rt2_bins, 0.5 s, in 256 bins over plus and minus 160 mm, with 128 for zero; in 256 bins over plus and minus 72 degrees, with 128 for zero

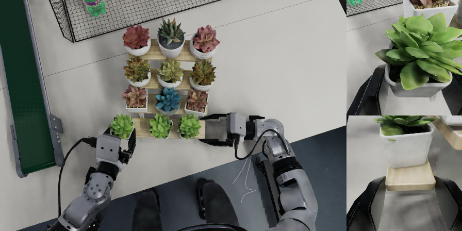R 279 -71 39, 19 96 -19, 98 -19 -1, 51. L 298 133 88, 86 -35 -38, -38 -93 0, 49. Camera 144 29 825, 23 -3 -97, -14 -99 0

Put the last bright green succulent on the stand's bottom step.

0 128 128 128 128 128 128 228 128 126 128 129 127 128 238
